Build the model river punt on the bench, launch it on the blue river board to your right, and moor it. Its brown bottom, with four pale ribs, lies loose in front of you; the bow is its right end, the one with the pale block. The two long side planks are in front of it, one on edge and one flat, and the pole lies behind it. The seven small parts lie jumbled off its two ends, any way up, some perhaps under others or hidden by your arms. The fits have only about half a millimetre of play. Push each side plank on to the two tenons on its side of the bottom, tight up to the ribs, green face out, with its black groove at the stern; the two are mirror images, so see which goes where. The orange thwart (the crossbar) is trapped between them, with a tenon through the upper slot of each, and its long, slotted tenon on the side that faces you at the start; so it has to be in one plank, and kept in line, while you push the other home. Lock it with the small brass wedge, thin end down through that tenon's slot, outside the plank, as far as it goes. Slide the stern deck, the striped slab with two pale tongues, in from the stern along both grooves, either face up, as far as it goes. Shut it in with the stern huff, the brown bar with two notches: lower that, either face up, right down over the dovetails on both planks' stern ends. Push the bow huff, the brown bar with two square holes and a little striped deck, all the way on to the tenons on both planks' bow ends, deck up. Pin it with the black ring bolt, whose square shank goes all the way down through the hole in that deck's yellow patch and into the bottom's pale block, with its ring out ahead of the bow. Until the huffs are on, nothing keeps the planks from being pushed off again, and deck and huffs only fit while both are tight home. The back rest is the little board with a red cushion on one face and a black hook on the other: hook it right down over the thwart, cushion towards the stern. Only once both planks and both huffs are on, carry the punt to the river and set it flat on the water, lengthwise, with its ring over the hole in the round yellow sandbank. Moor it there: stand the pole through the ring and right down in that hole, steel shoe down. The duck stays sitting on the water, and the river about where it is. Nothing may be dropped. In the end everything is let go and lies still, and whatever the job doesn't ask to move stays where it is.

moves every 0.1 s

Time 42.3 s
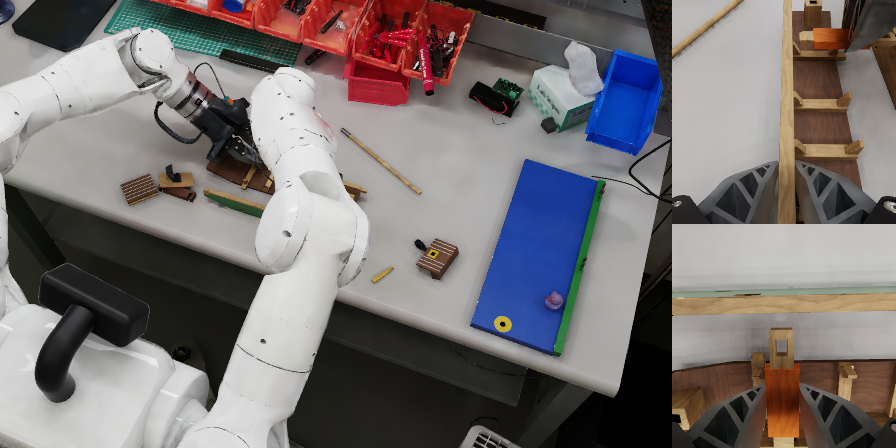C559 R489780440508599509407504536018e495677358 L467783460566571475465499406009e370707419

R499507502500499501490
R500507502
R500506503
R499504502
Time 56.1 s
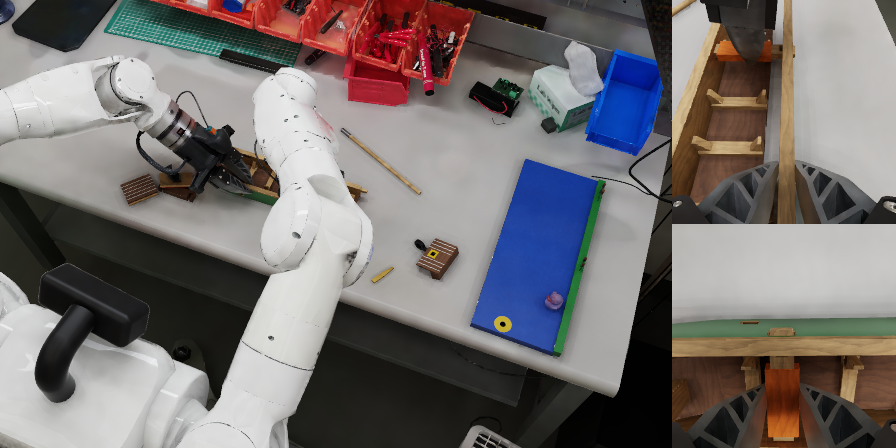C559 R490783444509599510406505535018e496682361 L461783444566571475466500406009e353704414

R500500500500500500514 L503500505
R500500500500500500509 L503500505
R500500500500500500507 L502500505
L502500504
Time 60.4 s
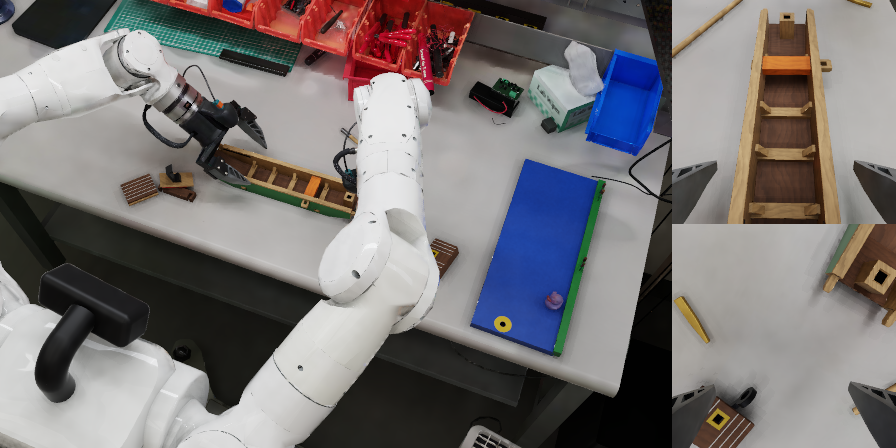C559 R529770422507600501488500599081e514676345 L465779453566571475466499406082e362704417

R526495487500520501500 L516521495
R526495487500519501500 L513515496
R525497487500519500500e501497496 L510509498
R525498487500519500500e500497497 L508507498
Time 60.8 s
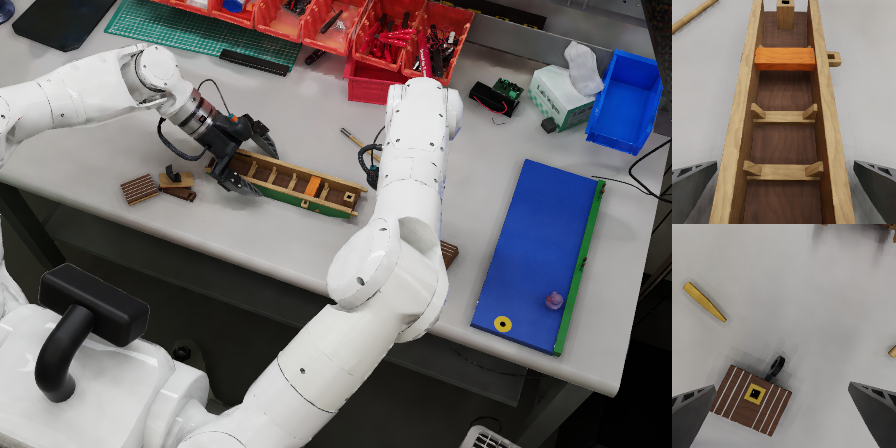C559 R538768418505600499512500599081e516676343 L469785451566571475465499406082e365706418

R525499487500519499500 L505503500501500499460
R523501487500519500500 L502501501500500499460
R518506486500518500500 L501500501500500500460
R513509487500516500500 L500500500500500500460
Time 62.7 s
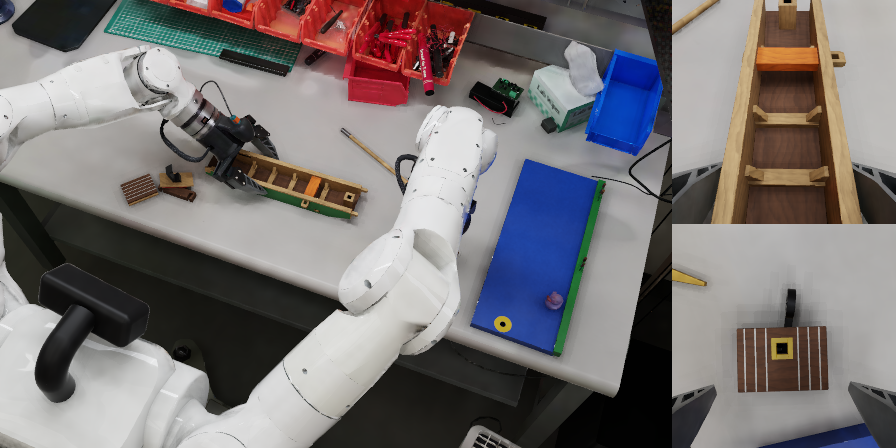C559 R550776407505600496559500580081e519678340 L470785451566571475465499406066e366707418

R501514500
R500515498500499501500
R500513498
R500511498
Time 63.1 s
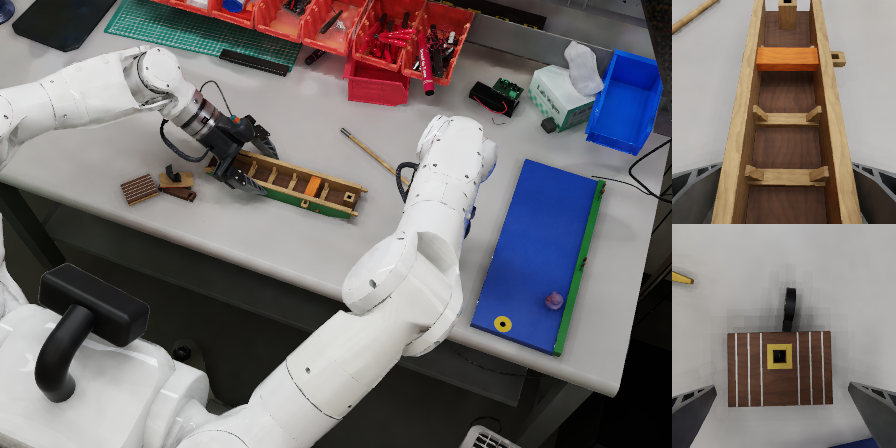C559 R551781407505600497559500581081e520679341 L470785451566571475465499406066e366707418

R500510499
R500508499
R500508499
R500507499
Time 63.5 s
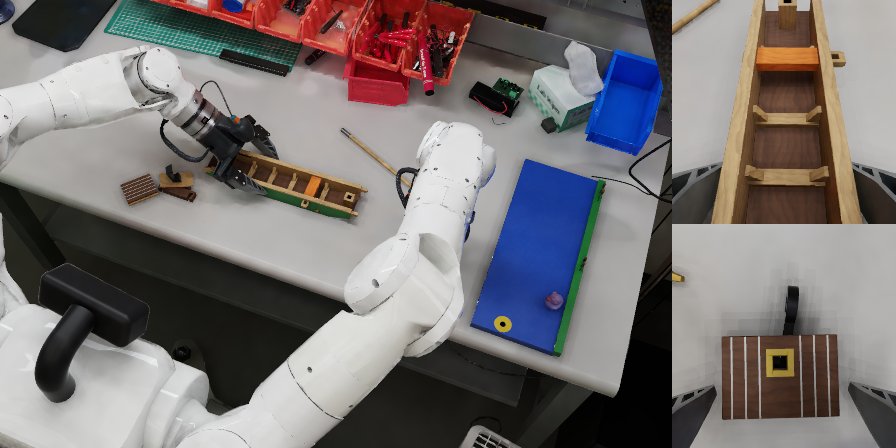C559 R551784407505600497559500581081e520681341 L470785451566571475465499406066e366707418

R499507499
R499504500
R499503500
hold
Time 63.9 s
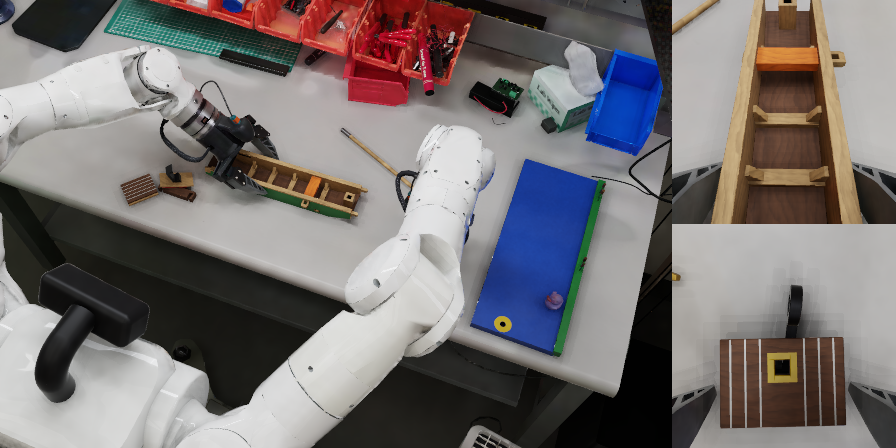C559 R551786406504600496559500581081e521682341 L470785451566571475465499406066e366707418

hold
R500500501500500500460
R500500501500500500460
R499500500500500500460
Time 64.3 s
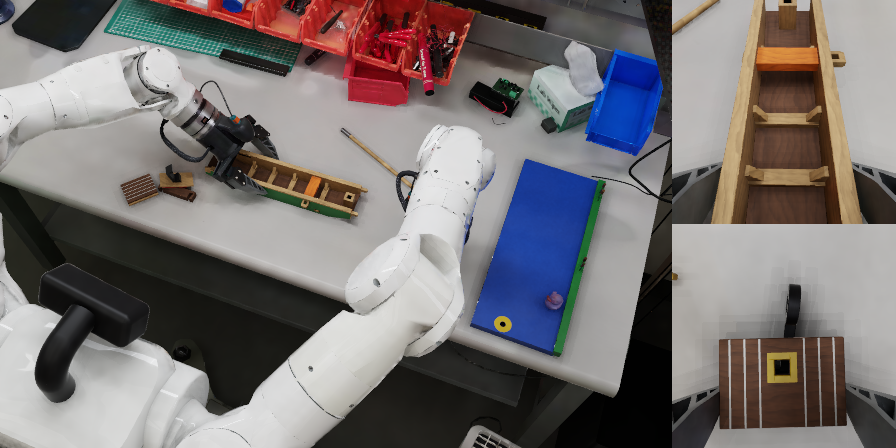C559 R551786406504600496559500581068e521682341 L470785451566571475465499406066e366707418

R499499500500500500460
R499500500500500500460
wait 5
R500493500
R500486500
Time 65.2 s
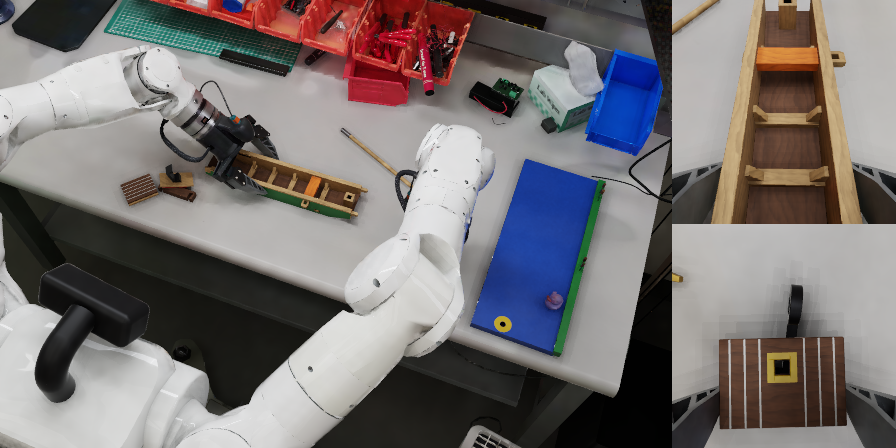C559 R551785406504600496559501581068e520681341 L470785451566571475465499406066e366707418

R494481507501499502490
R488480513502497504490
R480484520503495505490
R475489523503494506490
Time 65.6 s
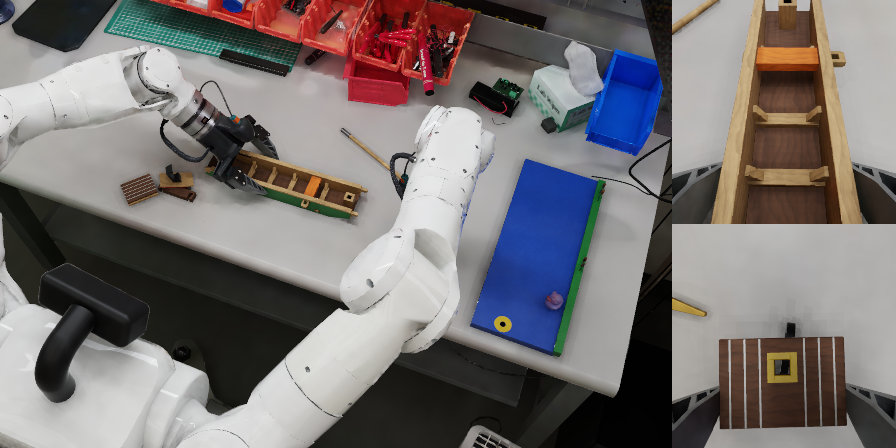C559 R545778412498600499555502584068e519680342 L470785451566571475465499406066e366707418

R474493523503493506490
R475496523503493506490
R474496523503493507490
R473497524503493507490
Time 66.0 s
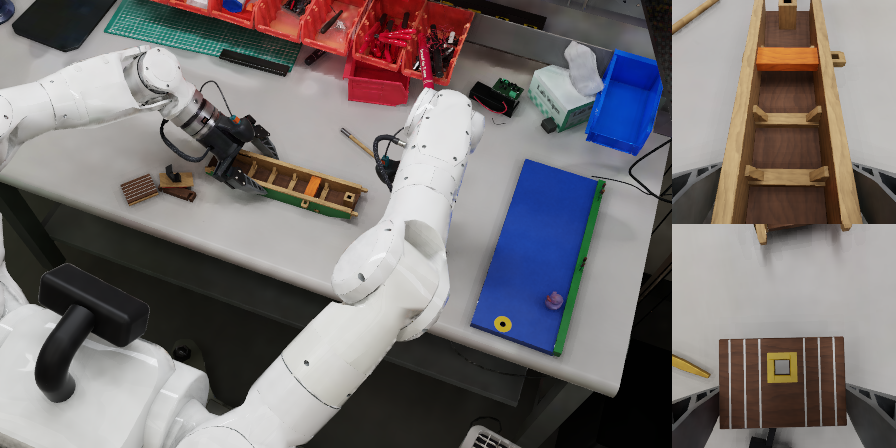C559 R535776420490599503547502588068e517682346 L470785451566571475465499406066e366707418

R473498524504494507490
R473500523504494506490
R476500520503494505490
R483501514502496504490
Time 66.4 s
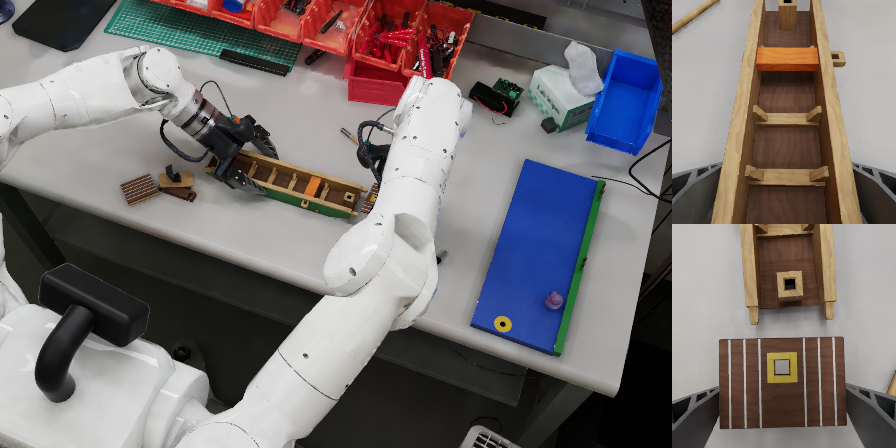C559 R524775430480598507538501592068e514687351 L470785451566571475465499406066e366707418

R489507509501498503490
R492511506501498502490
R492512505
R493510504e494504506
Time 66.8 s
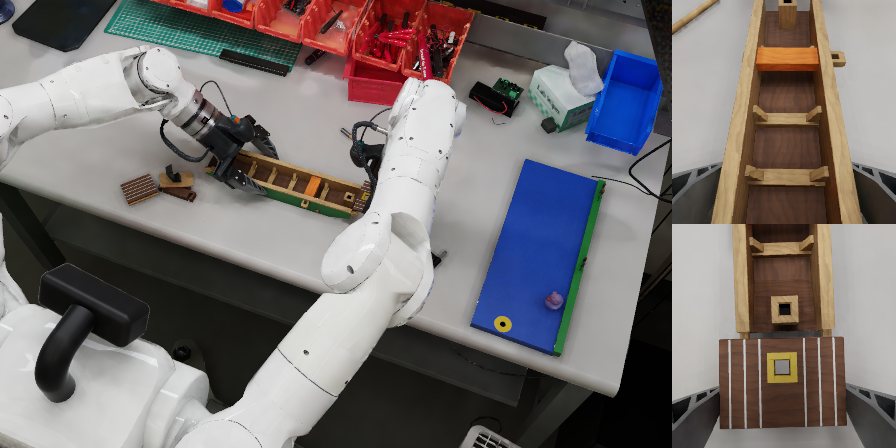C559 R521778433478597508536501593068e514689353 L470785451566571475465499406066e366707418

R494508504500499501490
R498507502
R498507502500499501490
R497507502
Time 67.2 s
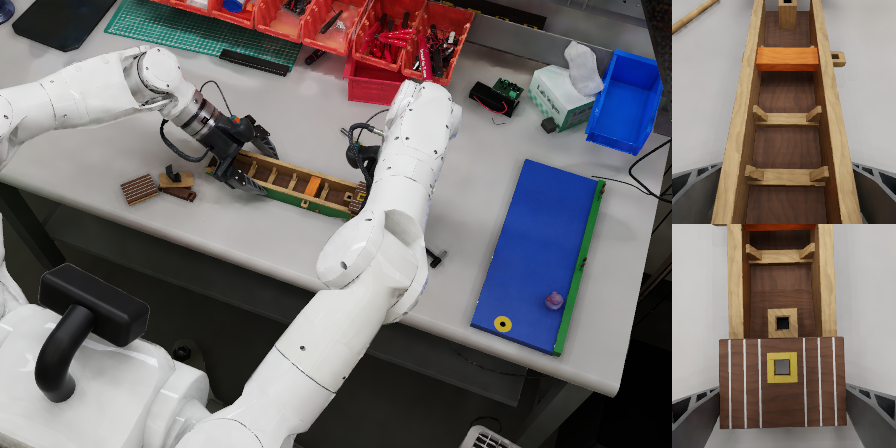C559 R519780434476597508535501594068e512691354 L470785451566571475465499406066e366707418

R497507503
R497504502
R499502501
hold
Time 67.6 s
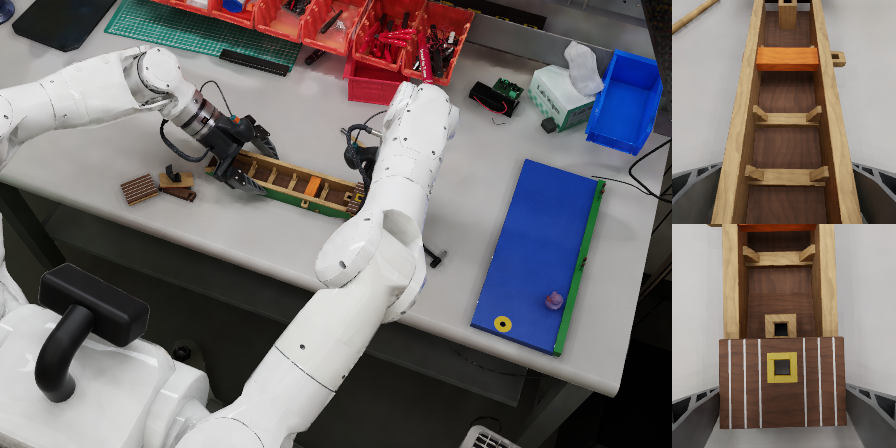C559 R518782435476597508535501594068e512692355 L470785451566571475465499406066e366707418

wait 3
R499501500
R498502500
R497502500
R497501501
R497500501
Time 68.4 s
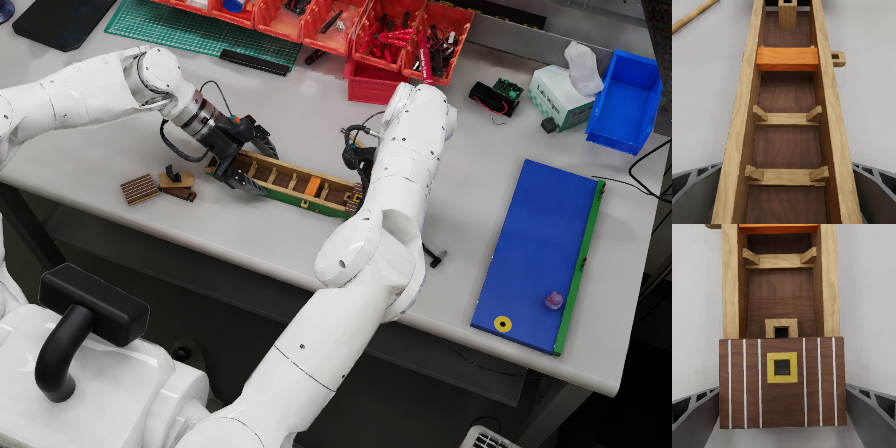C559 R517783435476597508535501594068e512692355 L470785451566571475465499406066e366707418

R498499501
R499500501
R498500501
hold
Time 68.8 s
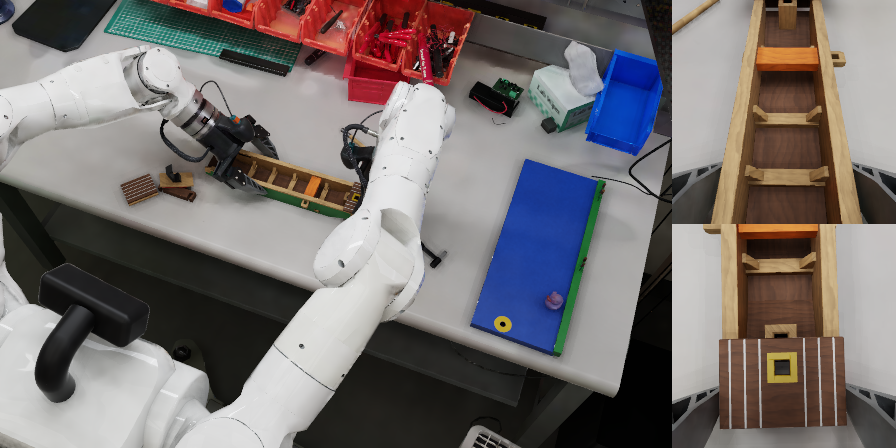C559 R516783435476597508535501594068e511692356 L470785451566571475465499406066e366707418

R498500500
hold
R498499501
R498499501
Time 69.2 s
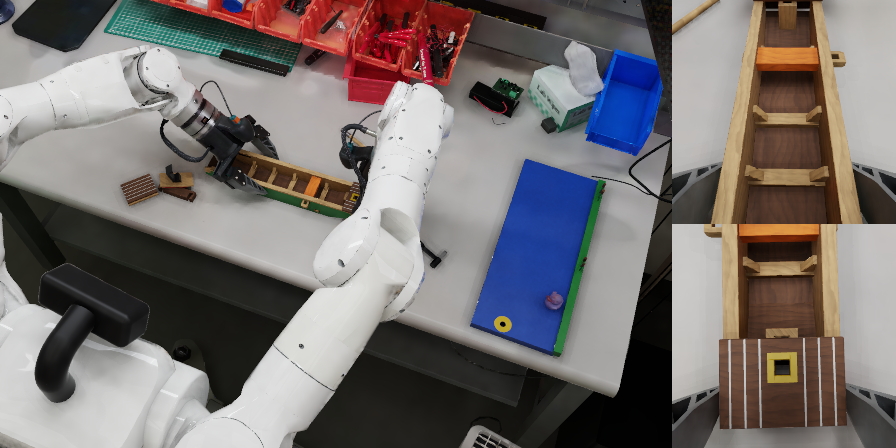C559 R516782435476597508535501594068e511692356 L470785451566571475465499406066e366707418

R498500501
R498500501
R497500501
R495500502
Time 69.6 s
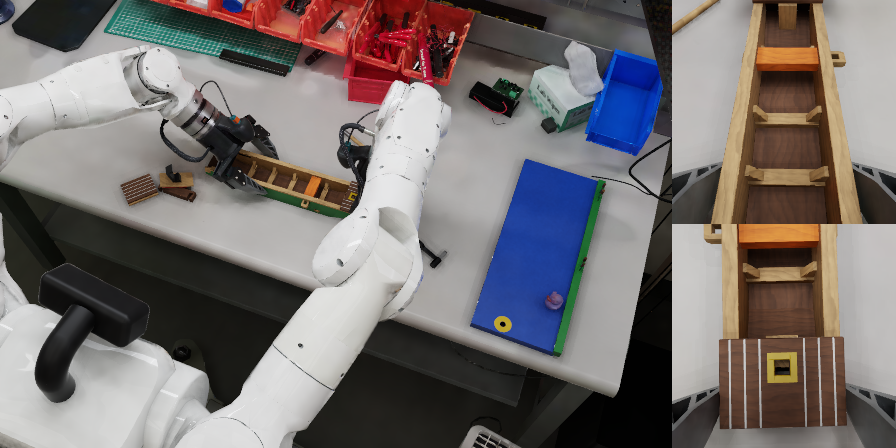C559 R515783436476597508535501594068e511692356 L470785451566571475465499406066e366707418

R494500502
R494500502
R495500502
R497500501
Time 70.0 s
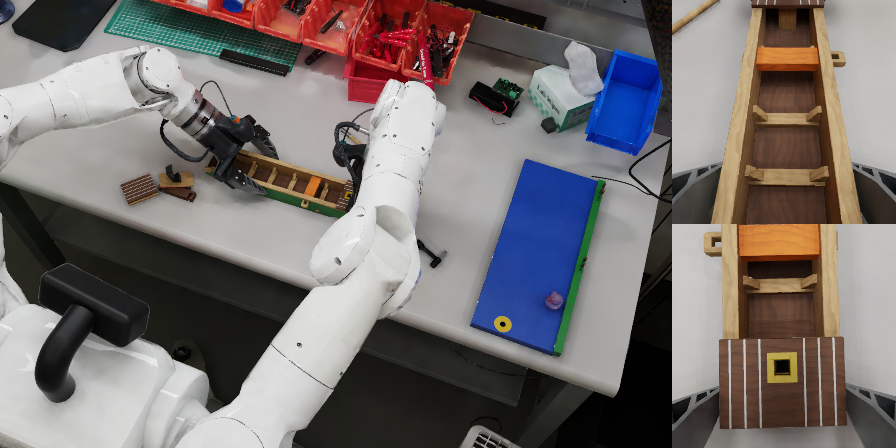C559 R513783436476597508535501594068e510691356 L470785451566571475465499406066e366707418

R498500501
hold
Re497496501
Re497496501
hold
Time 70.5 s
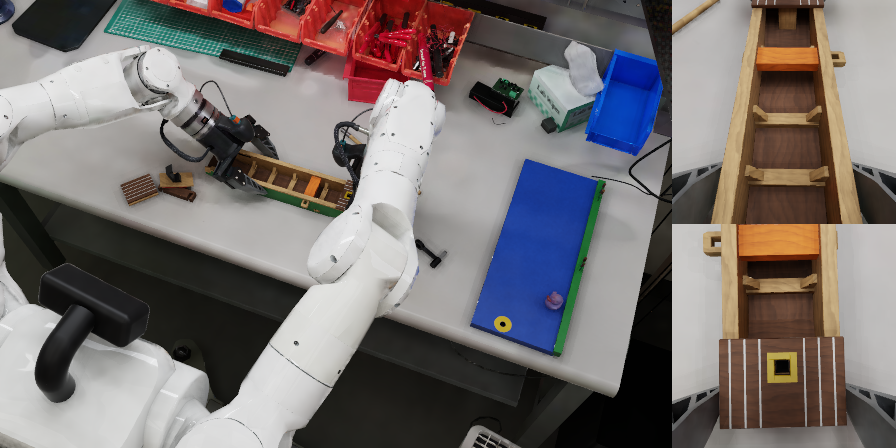C559 R513783436476597508535501594068e510691357 L470785451566571475465499406066e366707418

hold
hold
hold
R499500500501500500514 L501500500500500500514
R499499500501499500509 L501500500500500500514
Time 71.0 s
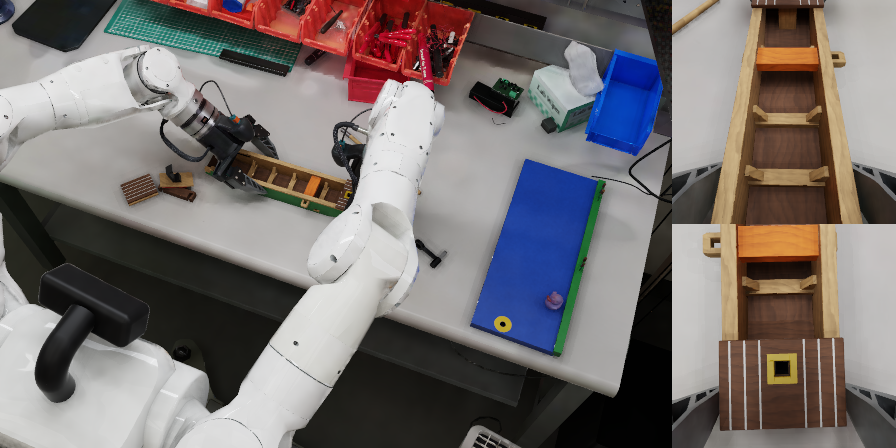C559 R512783437476597509535500594072e510690357 L470785451566571475465499406072e366707418

R499499499500500501507 L501500499500500500512
R504499499
R503501499
R502501499
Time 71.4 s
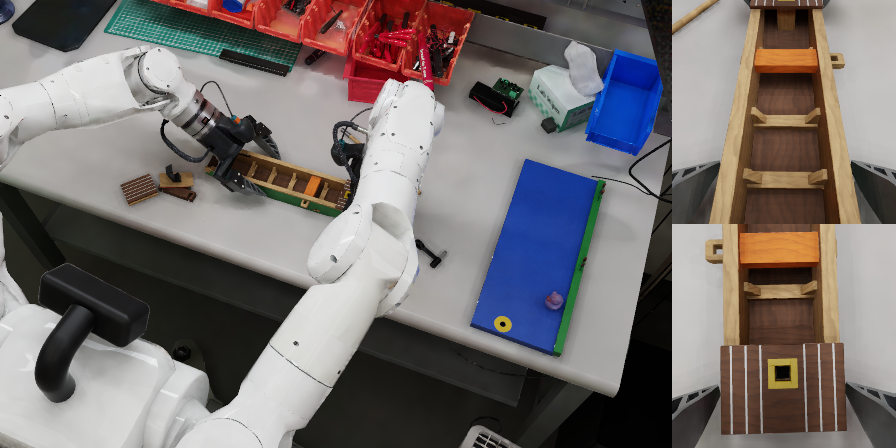C559 R512782437475597509535500594076e510690356 L470786451566571475465499406078e366707418

R502501499
hold
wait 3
R503490499 L495487502
R506480498 L490475504
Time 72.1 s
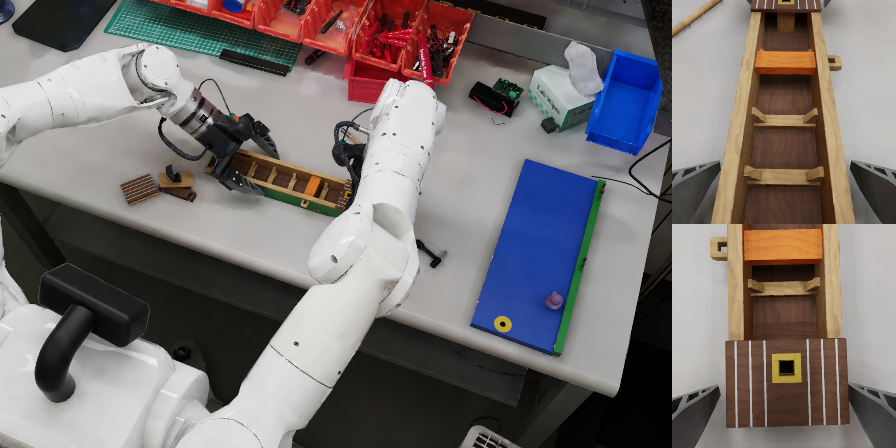C559 R513781436475597508535501594076e510689355 L469783452566571475466499406078e365705418

R512475498506501496500 L485470505505502502500
R517477496511501493500 L482473502509504505500
R517481492513501493500 L475483498512506508500
R517484493513502493500 L469494496513508510500
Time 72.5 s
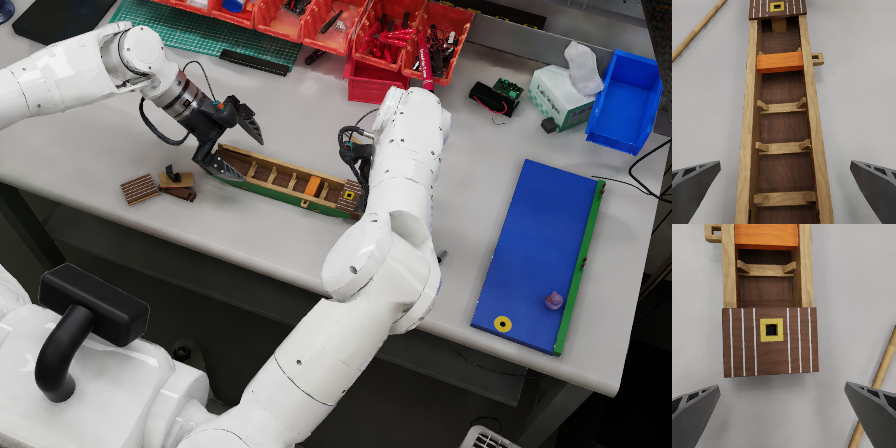C559 R519774435484596523536484592076e515678345 L460774453558579482460509409078e358698415

R515488491513502493500 L466500494512508510489
R515488492513502493500 L466500494512508510489
R509492493507501496500 L465500495512509511494
R502496497 L466500495512509511500
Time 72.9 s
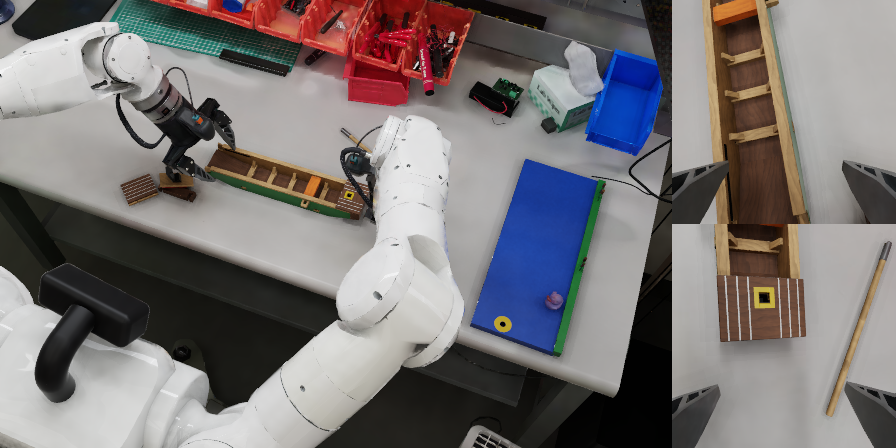C559 R524770433492593536536469588076e518671334 L446774452544589492447518417068e351694410

R500498500 L466501495511509512500
L465501494510509512500
L465500495510509512500e485500491
L465501495509509512500e486501491
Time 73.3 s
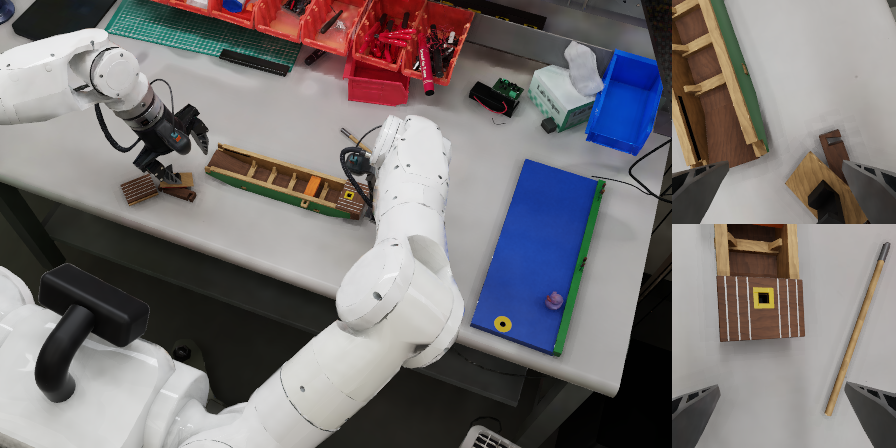C559 R524770433492593536535469588076e518670334 L432774451527596501434520427068e345692407

L467500495509510512500
L466500496509510513500
L466501495508510513500
L468501495507509513500
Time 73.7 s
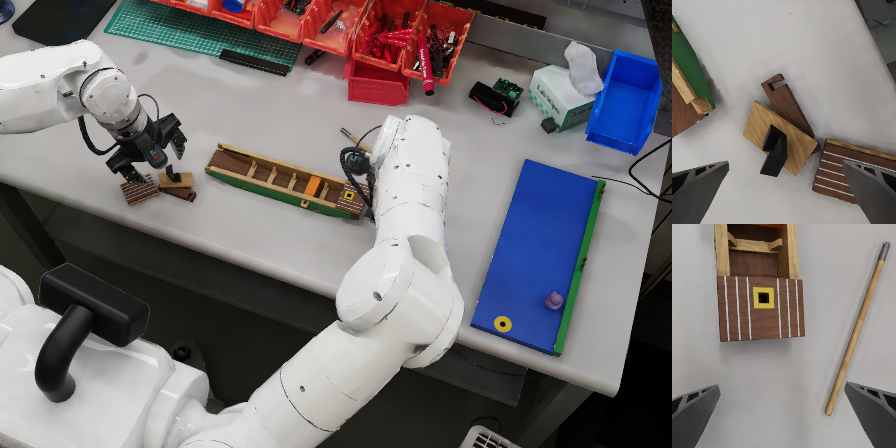C559 R524770433492593536535469588076e518670334 L418774450510599512422515439068e341691403

L480501496504506508500
L484502497503505507500
L481502498504505508500
L482503497503506508500
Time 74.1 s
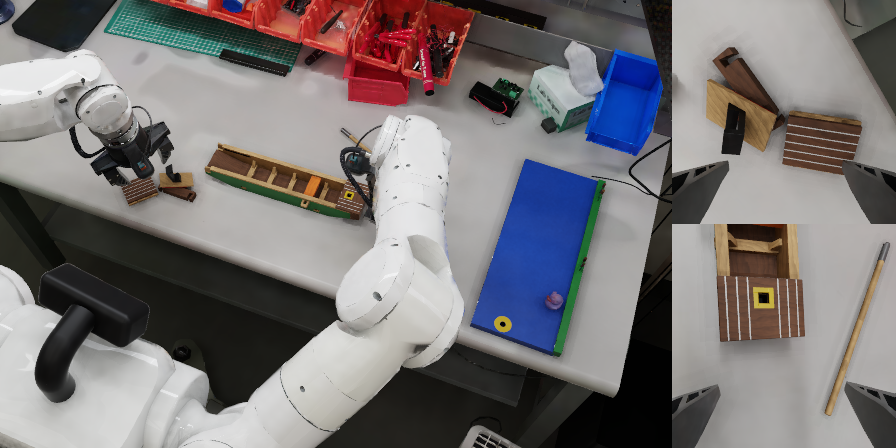C559 R524770433492593536535469588076e518670334 L411775449501599517416510446068e340690402

L487502497502504506500e501489496
L491505498502503506500e504486498
L493506499502504506500
L493508499502504505500
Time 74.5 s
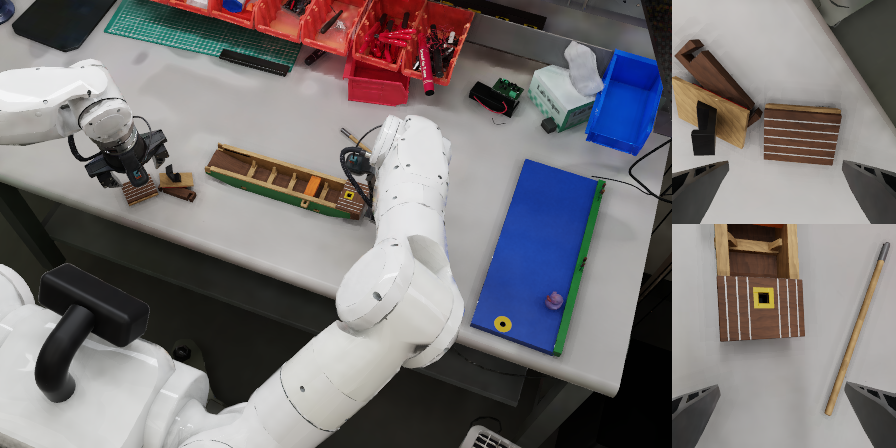C559 R524770433492593536535469588076e518670334 L407776448494598520413505451068e341687401

L494507500502503505500
L495507499501503505500e509488501
L495507499501503505500e510486501
L495504499501502504500
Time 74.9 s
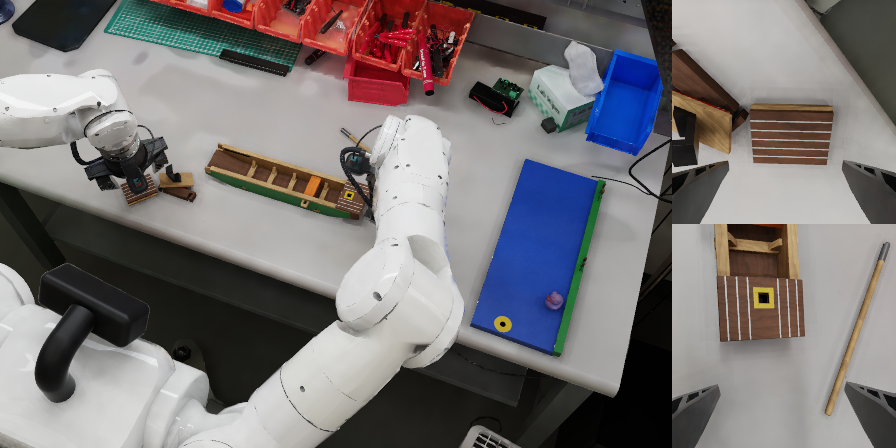C559 R524770433492593536535469588076e518670334 L406779448489597522411500454068e343684402

L497502499
hold
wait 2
L498508503
L498514504
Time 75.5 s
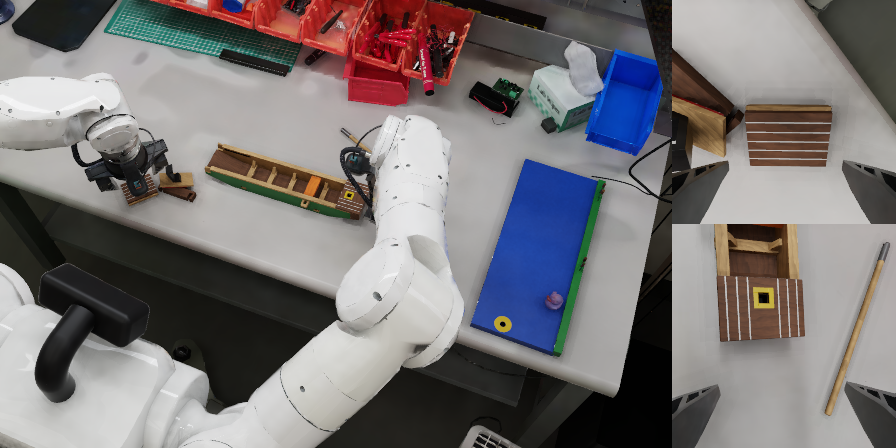C559 R524770433492593536535469588076e518670334 L405780448488597523411500455068e344684402

L497514503
L498511503
L498510504
L498509503
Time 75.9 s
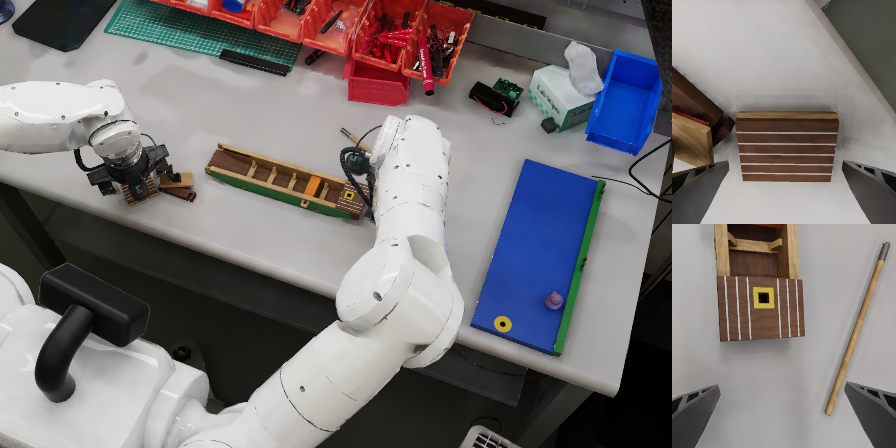C559 R524770433492593536535469588076e518670334 L404785449488597523411500455068e345685403

L499507503e504496501
L499507502e504495500
L498506502
L498506502
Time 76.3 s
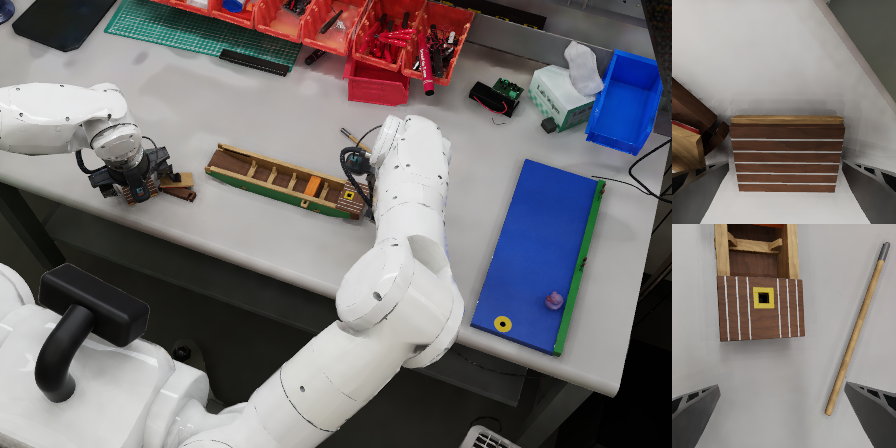C559 R524770433492593536535469588076e518670334 L404788450488597523411500455068e346684404

L499504502
L499502502
hold
hold
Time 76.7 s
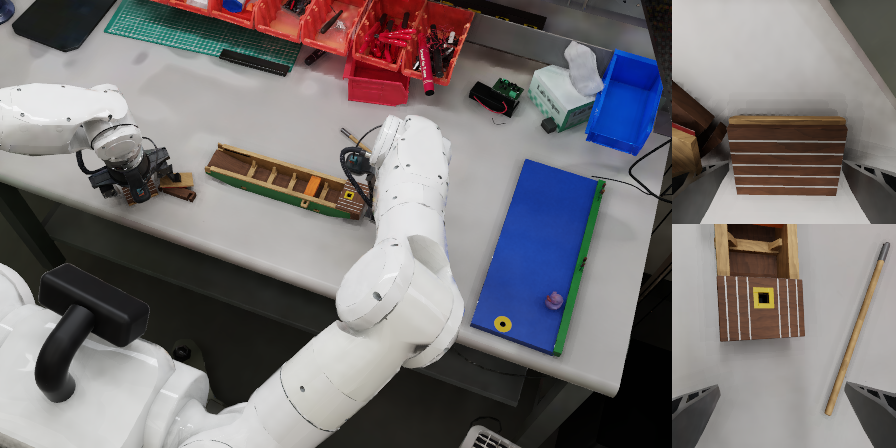C559 R524770433492593536535469588076e518670334 L404789450488597523411500455068e346684404

L500501501500500500460
L500501501500500500460
L500500500500500500460
L500500500500500500460
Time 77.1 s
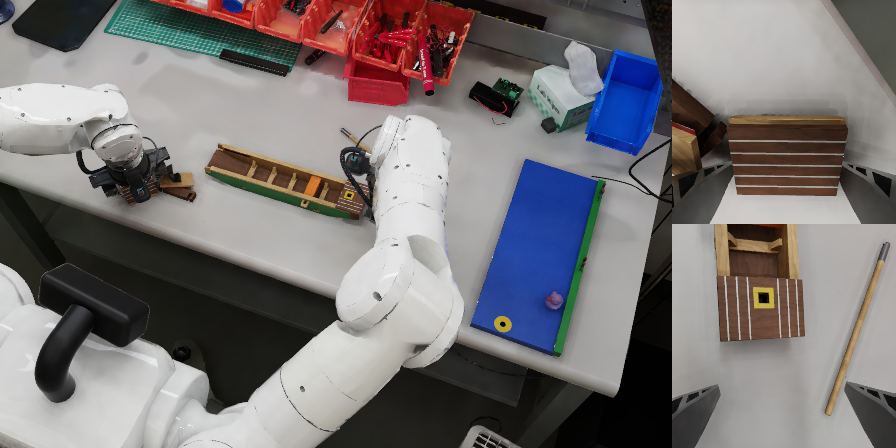C559 R524770433492593536535469588076e518670334 L404789450488597523411500455060e346684404

L500500500500500500460
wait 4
R487502505500499507507 L500493500
R475503509500498513507 L500486500
R468504512500498517505 L504476503500504500490
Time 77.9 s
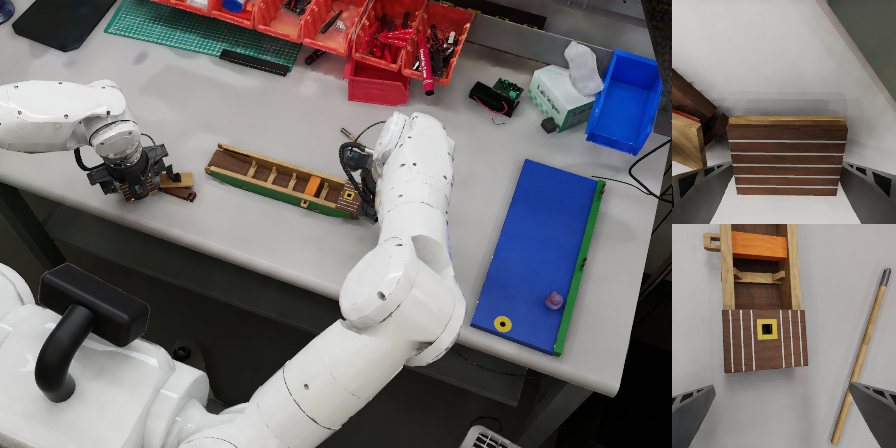C559 R517770435481591536537473589082e519674336 L404785450488597523410499456060e346683403

R467505513500498518500 L508470505500509499490
R466505513500497518500 L514469510500513499490
R466506512500497518500 L517473512499516499490
R465506513499497519500 L520479514499518499490
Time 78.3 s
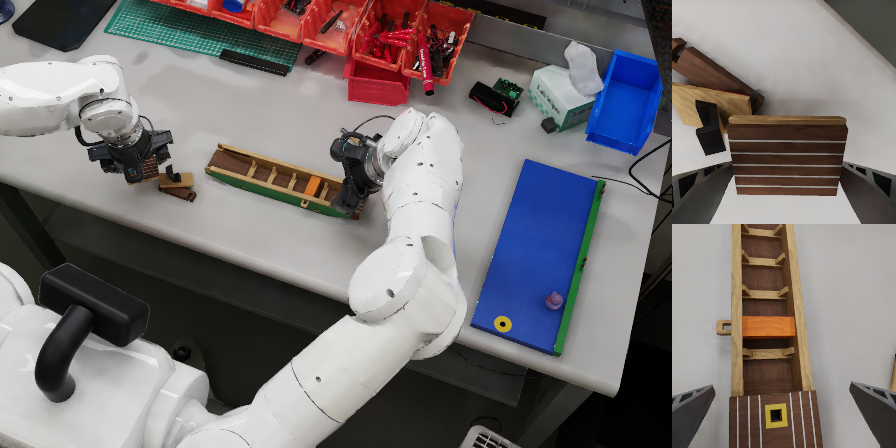C559 R503771440456583534539483591082e521683341 L409775454493597523403499476060e346681402

R465507513498497519500 L522483515500518499490
R467509513499496518500 L525490517501518499490e516491505
R467510512499496518500 L526494518501519500490e519492507
R472516510498497517500 L524498518501518500490
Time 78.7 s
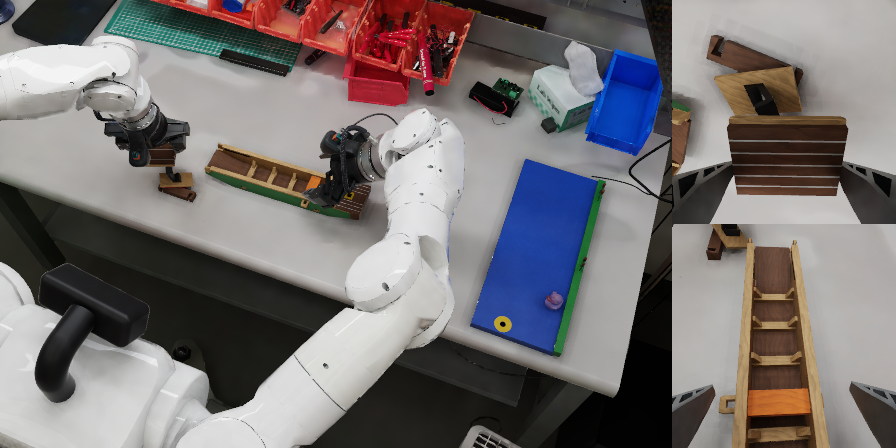C559 R492772445437571531537493593082e521694348 L418772459500597524400500500060e351678404

R476522508498497517500 L526499518501518500490
R479526507498498511500 L527501518501518500490
R480526507499499505500 L527503518501518499490
R485514504 L516502511501510499490
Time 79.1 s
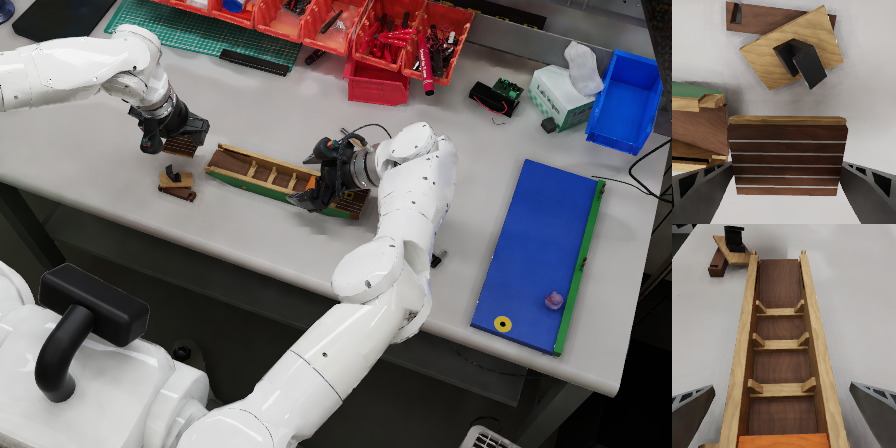C559 R483781448426561527534500594082e516709355 L429773467507597524404500527059e359679408

R491507502 L509508505501504500490
R495503503 L509514502500503500490
R494503502 L508516501500503500490
R495503502 L507511502501503500490
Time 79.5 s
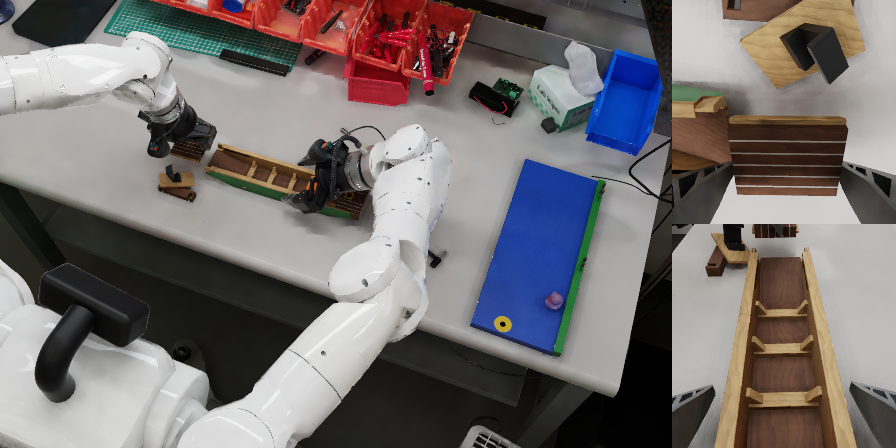C559 R481783448426561527534500594082e515710356 L431778468507597524405500531059e361681410

R497502502 L506509501
R497502501 L505507501500501499490
R497501501 L504506501500501499490
R497501501 L504504502
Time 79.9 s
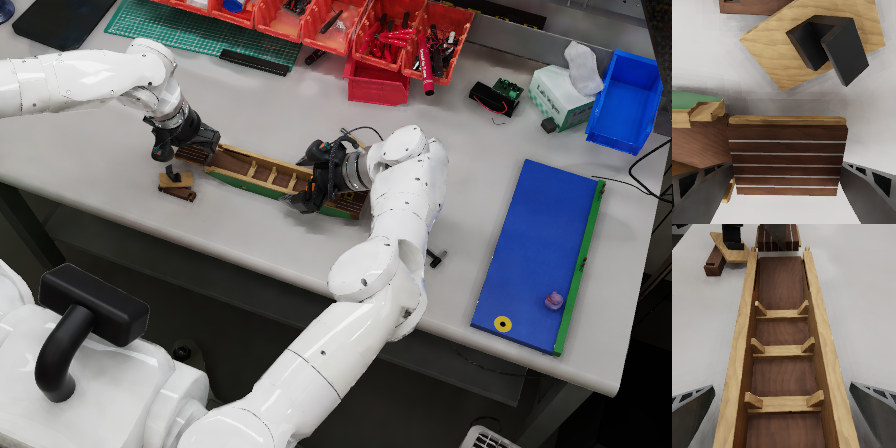C559 R480784449426561527534500594082e515710357 L433782468508597524406500534059e362682411

R496502502 L503501501
R495504503 L502498501
R495504502 L502498501
R497502501500500501460 L502498501
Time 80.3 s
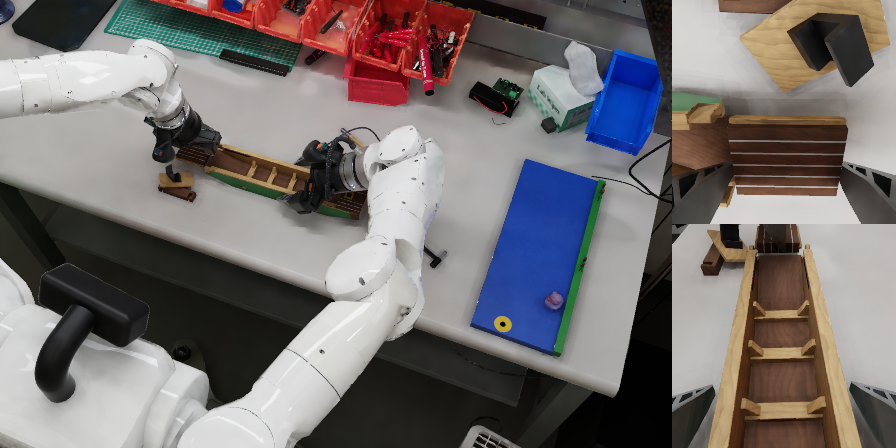C559 R478785449426561527534500594076e514711357 L433782468508597524406500534059e363683411

R498501501500500501460 L502498501
R499500501500500500460
R499500500500500500460
R499500500500500500460
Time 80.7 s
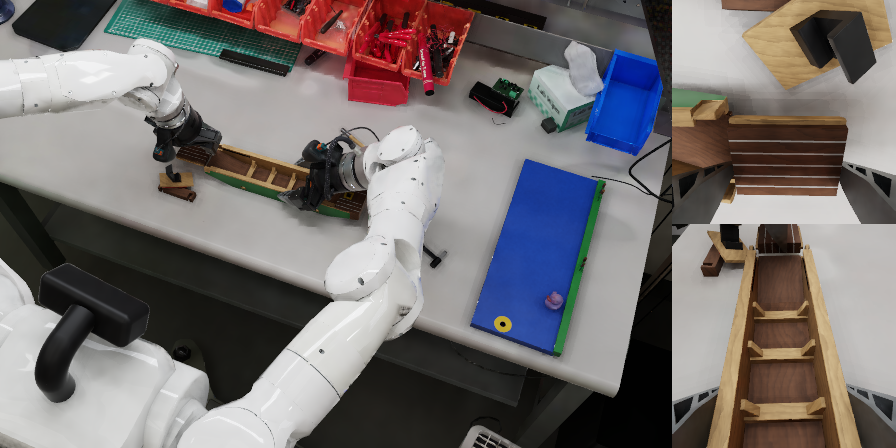C559 R478785449425561527534500594066e514711357 L433782468509597524406500534059e363682411

R499500500500500500460
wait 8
L500500499
hold
L501501498
L503501497
L504501497
